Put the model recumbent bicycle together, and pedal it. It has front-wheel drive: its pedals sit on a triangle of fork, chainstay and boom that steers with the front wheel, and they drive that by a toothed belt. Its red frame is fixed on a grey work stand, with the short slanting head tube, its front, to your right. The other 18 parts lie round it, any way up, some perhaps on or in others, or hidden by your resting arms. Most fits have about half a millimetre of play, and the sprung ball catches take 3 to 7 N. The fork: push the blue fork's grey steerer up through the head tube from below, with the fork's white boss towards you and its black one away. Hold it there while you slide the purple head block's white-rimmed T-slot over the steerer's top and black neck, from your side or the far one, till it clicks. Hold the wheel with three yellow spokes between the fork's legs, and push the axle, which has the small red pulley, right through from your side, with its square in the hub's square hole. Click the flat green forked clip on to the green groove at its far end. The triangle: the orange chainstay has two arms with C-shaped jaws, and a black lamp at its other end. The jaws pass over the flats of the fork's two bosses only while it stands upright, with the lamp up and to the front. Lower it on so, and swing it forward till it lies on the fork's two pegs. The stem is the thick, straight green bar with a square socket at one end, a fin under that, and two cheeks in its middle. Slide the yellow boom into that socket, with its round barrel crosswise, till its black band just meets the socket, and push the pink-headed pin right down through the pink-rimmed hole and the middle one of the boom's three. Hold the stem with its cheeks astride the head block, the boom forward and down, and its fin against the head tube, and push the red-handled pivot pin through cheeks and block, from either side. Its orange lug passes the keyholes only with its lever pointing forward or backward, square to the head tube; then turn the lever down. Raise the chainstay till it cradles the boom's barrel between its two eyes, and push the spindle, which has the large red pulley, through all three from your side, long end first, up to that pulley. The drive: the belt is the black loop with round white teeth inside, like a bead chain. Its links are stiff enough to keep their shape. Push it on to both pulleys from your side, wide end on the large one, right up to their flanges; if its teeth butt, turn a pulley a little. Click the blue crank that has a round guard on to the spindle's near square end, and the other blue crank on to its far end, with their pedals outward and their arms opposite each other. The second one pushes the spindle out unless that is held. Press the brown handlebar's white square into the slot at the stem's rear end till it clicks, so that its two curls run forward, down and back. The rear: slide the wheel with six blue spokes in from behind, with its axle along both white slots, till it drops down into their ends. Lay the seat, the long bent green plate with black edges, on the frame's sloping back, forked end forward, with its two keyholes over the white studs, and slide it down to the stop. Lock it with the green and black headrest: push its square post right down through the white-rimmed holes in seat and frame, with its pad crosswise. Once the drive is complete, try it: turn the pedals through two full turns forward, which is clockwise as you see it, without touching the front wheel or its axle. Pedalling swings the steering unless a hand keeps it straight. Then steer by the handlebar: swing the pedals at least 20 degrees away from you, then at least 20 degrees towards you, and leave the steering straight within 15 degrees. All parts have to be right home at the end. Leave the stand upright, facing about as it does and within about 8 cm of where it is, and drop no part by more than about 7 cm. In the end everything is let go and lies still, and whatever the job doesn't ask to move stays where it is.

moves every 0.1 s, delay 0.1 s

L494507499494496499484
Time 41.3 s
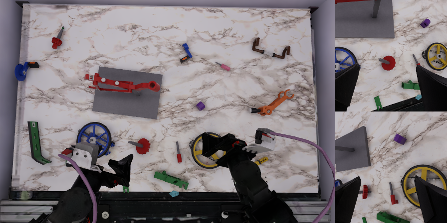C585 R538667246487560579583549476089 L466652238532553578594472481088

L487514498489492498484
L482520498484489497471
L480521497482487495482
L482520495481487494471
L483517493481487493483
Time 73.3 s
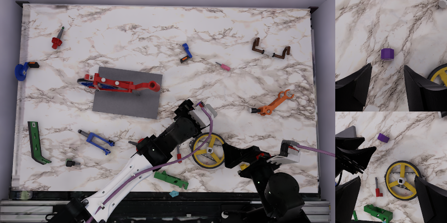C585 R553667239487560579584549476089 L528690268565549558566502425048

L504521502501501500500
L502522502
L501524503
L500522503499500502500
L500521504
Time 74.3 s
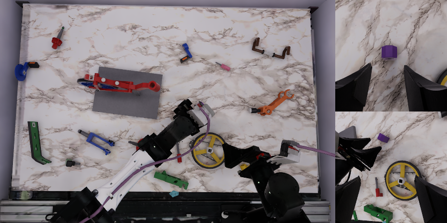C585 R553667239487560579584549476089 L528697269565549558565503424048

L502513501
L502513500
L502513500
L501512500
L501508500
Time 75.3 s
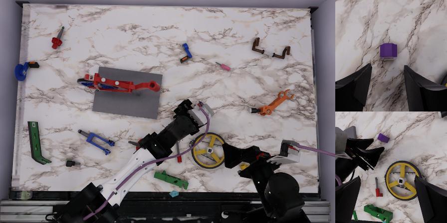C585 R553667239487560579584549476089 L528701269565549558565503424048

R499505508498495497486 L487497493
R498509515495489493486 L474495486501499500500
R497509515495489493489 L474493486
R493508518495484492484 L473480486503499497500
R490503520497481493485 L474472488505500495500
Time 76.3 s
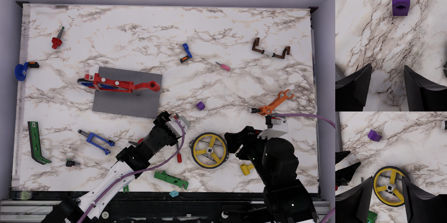C585 R553675250481573566594533490047 L507705258562554557566503425048

R491502520497480493500 L476481489504501496500
R491503526496477492500 L482484489504501497500
R491507527494476490500 L491484494504501497500
R492510523492475490500 L502483501504501497500
R492511520491475489500 L504486501503501497500
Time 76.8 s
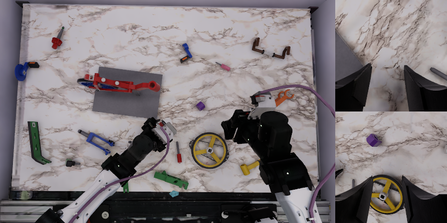C585 R551678259477578559597524506047 L500703255563552558566503425048

R493511519491475490500 L503487500502501498500
R494513517490475490500 L503487501502501498500
R494514516489475490500 L502488501502501498500
R493514515489474490500 L502491500
R493514514488474490500 L501496500
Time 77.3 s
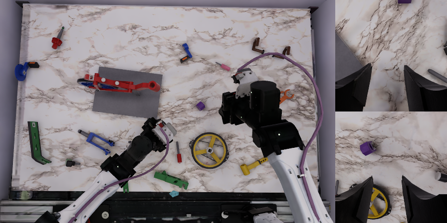C585 R550684272475586545595512530047 L501700255565549558566504425048

R494514512488475490500
R494510503490480493500
R493510500490481493500
R492508497490482494500
R491507502490483494500
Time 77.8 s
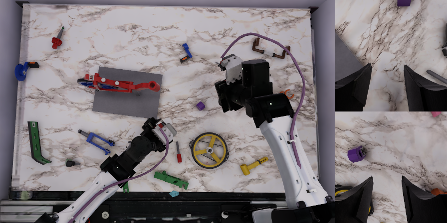C585 R551688279477591534589505546047 L501699255565549558565503424048

R492507498491486495500
R494508493491488495500
R494506492491489496500
R494504495492489496500
R493505497492489496500
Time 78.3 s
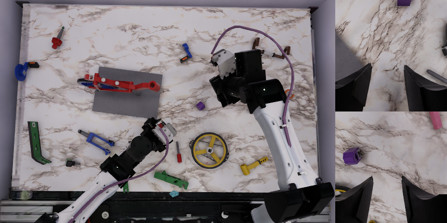C585 R550689283479594527583503556047 L501700255565549558565503424048

R494507495491489496500
R494507494491489496500
R494505492492491497500
R495504489493493498500
R494502487494494499500
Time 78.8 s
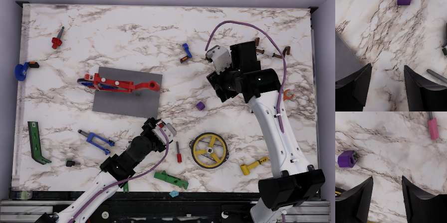C585 R550691286481596522579501562047 L501700255565549558565503424048

R494501488494495500500
R494501489495495500500
R494501489495496500500
R494501490495496500500
R495501492496498501500
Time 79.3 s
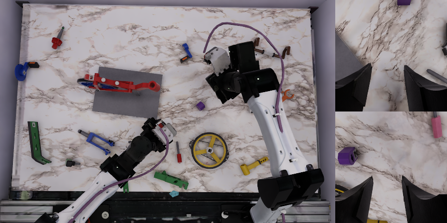C585 R549691285481596520577502564047 L501700255565549558565503424048

R497501495497499501500
R499501497
hold
hold
hold
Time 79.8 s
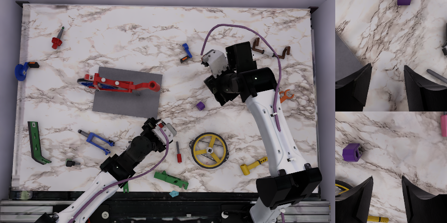C585 R548692283481597516576504565047 L501700255565549558565503424048

hold
hold
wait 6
R513494496 L513500507
R525487490 L527500514499500500500
R528485488 L530501516
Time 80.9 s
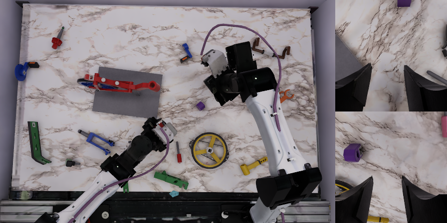C585 R549692283480597516576505565047 L503699258565549558565504424048

R535478481 L533502515497499500500
R536470478 L532504513496498501500
R529470477 L528504511496497501500
R530470476 L527504511496497501500
R529474475 L522506508496497501500
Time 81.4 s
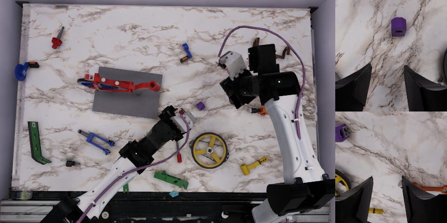C585 R561686280481596518577504564047 L517698265566548557564503423048

R528479474 L521506508496497501500
R521483477 L514505504496497501500
R517484479 L510505502496497501500
R513485480 L508505501497497501500
R513486480 L509505502497497501500
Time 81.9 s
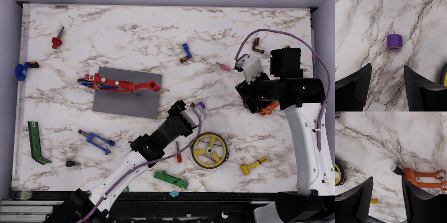C585 R569682276481597518577504564047 L523698268566550557564502424048

R512485481 L509506501497498501500
R512486482 L508505500497498501500
R510487483 L507504500498498501500
R508487483 L506504499498498500500
R508487483 L507504499498498500500
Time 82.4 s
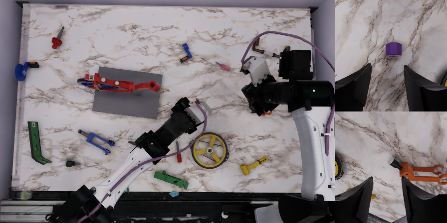C585 R573680274480596518576504565047 L527698270565550557565502424048

R508488483 L506504499498498500500
R506489485 L505504499498498500500
R503490486 L503503498498497500500
R501491487 L501503497498497500500
R501492487 L501503496498498500500
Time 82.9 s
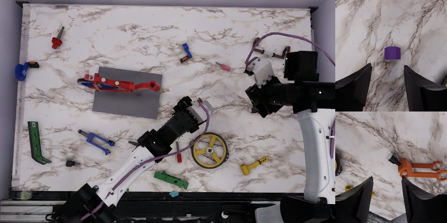C585 R575679273480596517576504565047 L528698271565551556565502424048

R501492488 L501503497
R501492489 L501503497
R501494493 L501502498
R500499497 L500502499
R500503499
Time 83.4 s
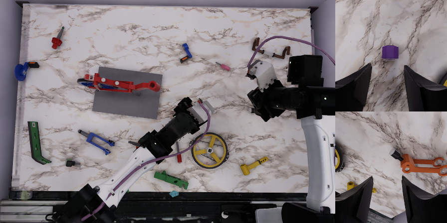C585 R575675270480596518576503565047 L528699270565551557566501425048

R500504500
R500503501
R500503501
R500503501
R500503501
R500502501
R500502501
R500502501
R500502501
R500502501
R500502501
R500502501
R500502501
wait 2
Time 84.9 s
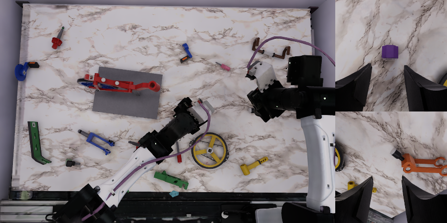C585 R575676270480596517576504565047 L528699270564552557566500425048

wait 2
R488506506 L488500494
R476512513 L476500488
R474513513 L474500486
R466516519 L468492483
R464515523 L468477487504500496500
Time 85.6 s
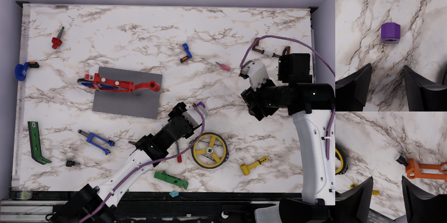C585 R570680271479597513575507566047 L522706265561557555566500425048

R471511523504502500500 L472474489505501495500
R470511525504502500500 L472476489505501495500
R472510524504502500500 L475480489505502496500
R472508524505502500500 L474486486504502497500
R478505519505502499500 L482486490504502497500
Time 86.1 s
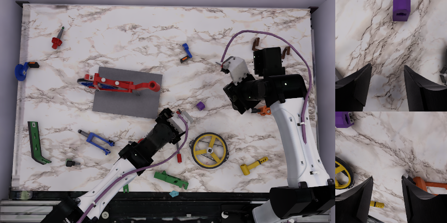C585 R559688276478597512574509566047 L509704260561556556567500426048

R480503517505502499500 L486484493504502496500
R484501517505502499500 L489484495504502496500
R484501518505502499500 L487487493504502497500
R485502516504502499500 L488487494504502497500
R486502513504501499500 L490487494504502497500
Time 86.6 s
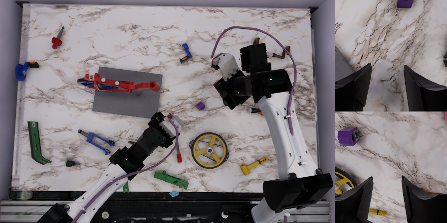C585 R553690280477597512575510566047 L505703258562555556567500426048

R487501512504501499500 L491487495504502497500
R488500513504501499500 L491487496503502498500
R487500513505501499500 L491487496503502498500
R488500513505501499500 L492488496503502498500
R491499510504501499500 L493490495503502498500
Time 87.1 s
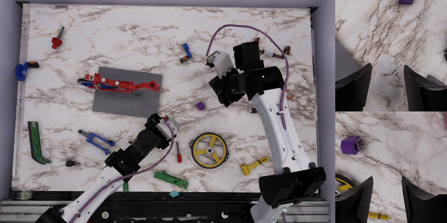C585 R551692281477597512575510565047 L503702257562554556567500426048

R493498509504501499500 L495492495502502498500
R495497509504501499500 L496491496502501498500
R495496508504501499500 L497490497503501498500
R495496509504501499500 L497490498503501498500
R495496509504501499500 L498491499503501498500
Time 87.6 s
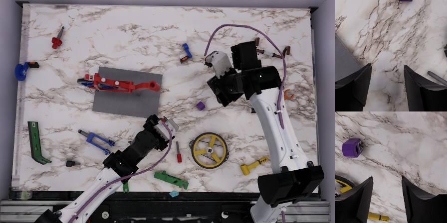C585 R550692282477597512575510565047 L501701256563554556567500425048

R495497508504500499500 L500493500
R497498505 L500497500
R499500502
hold
hold
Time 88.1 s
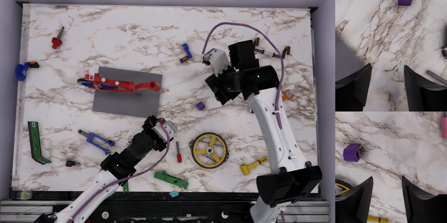C585 R548692284478596515575507565047 L501699256564552557566501425048

hold
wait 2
R489505491
R478509482
R470512477
R467506476
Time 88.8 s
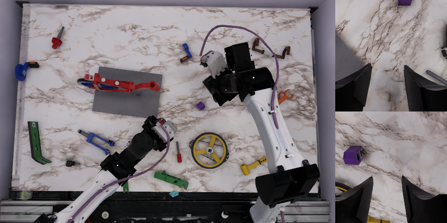C585 R544698279479597511575509565047 L501699256564552557566501425048

R468495482504501502500
R474490487506502503500
R482488492506503502500
R487494495505503502500
R490498498504502501500
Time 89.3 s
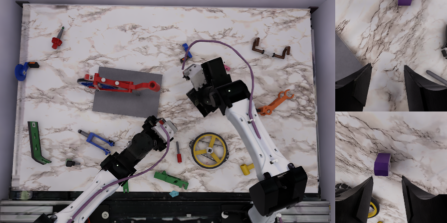C585 R534701273478597511575509566047 L501699256564552557566501425048

R492501499504502501500
R493500499503501501500
R495499499503500501500
R496499499
R497501499
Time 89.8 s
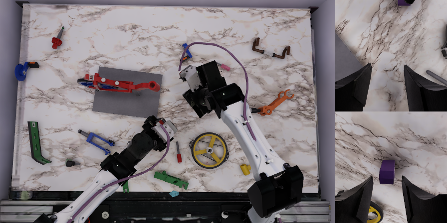C585 R532703274478597514576508565047 L501699256564552557566501425048

R497503499
R497504499
R498504498
R499504497
R499503496
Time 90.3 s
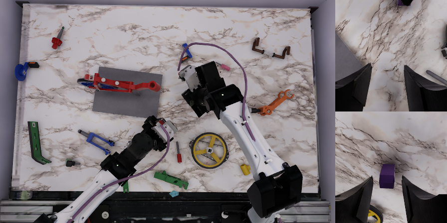C585 R531704275478596515575507565047 L501699256564552557566501425048

R499502496
R500502496
R500502496
R500502496
R500500498
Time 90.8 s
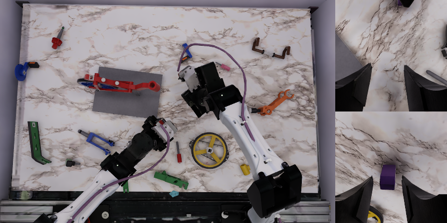C585 R531705274478596515575507565047 L501699256564552557566501425048

hold
hold
hold
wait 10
R500499500500501500460
R500499500500501500460
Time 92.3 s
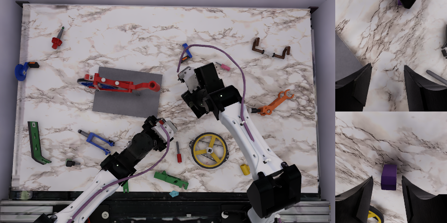C585 R531705273478597514575507565041 L501699256564552557566501425048

R500499500500500500465
R500499500500500500479
R500499500500500500479
R500499500500500500479
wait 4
R500499500500500500528
R500499500500500500528
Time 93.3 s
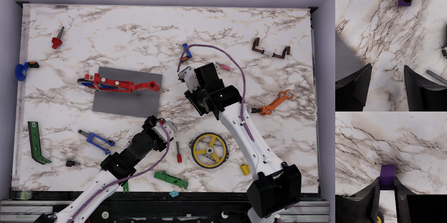C585 R531705274478597515576507565022 L501699256564552557566501425048

R500499500500500500526
hold
hold
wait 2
R505477496
R510456493
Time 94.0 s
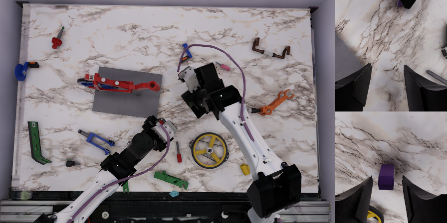C585 R531705273479597514576507565048 L501699256564552557566501425048

R510457494
R508466497
R507486496
R507502495
R506507497497500499500
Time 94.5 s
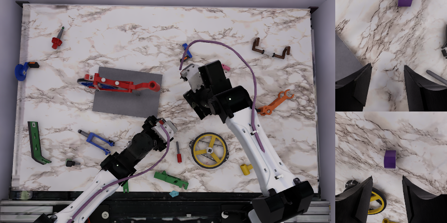C585 R532692272478596517576506565048 L501699256564552557566501425048

R506506499
R504506500
R504506500
R502506499
R501506499
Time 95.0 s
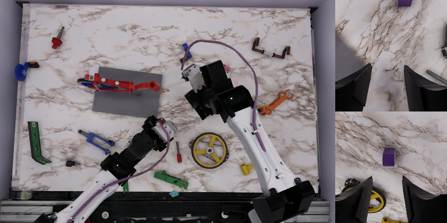C585 R533692272478596516576506565048 L501699256564552557566501425048

R500506498
R500506498
R500505498
R499504499
R499503500
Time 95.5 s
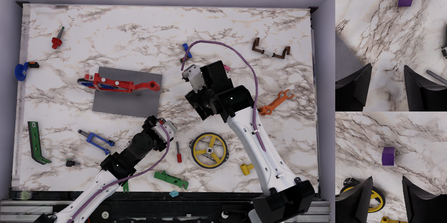C585 R533693272478596516576506565048 L501699256564552557566501425048

R499503500
R499502500
hold
hold
hold
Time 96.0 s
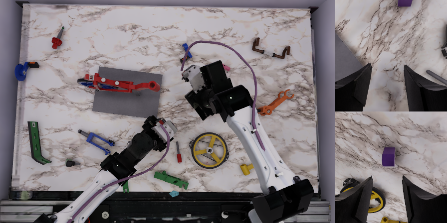C585 R533694272478596515576507565048 L501699256564552557566501425048

R512496494
R525491488
R532488485
R537474487504499501500
R536464487507498502500
R532464486507497502500
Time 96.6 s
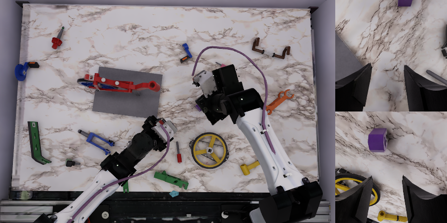C585 R544695266480597511577509563048 L501699256564552557566501425048

R534469481505498502500 L513500507
R536473480503497501500 L527500513
R534476479502497501500 L535500518
R536475479502497500500 L543501522499501500500
R534475477502497500500 L541504519
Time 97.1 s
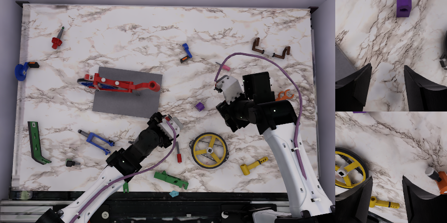C585 R558688261479597514577508563048 L509698260565551557565501424048

R531476477502497500500 L537504518
R522479482502497501500 L527505513
R517481484502497501500 L522506509
R514484485502497501500 L519507508
R514485485501497500500 L520507509
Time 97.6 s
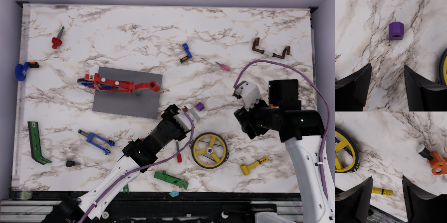C585 R568684256478597514576508564048 L518698265565551556565501424048

R514484486 L519506508
R511484488 L517506507
R509485489 L515506506
R507485489 L514506506
R507486490 L514506505
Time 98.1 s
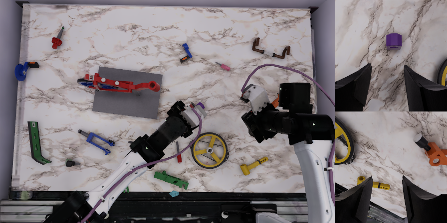C585 R573683254479597514576508564048 L523698267565551556565501424048

R507486490 L514506505
R505487490 L513506505
R503488491 L510506503
R500489492 L508506502
R499489493 L507506501
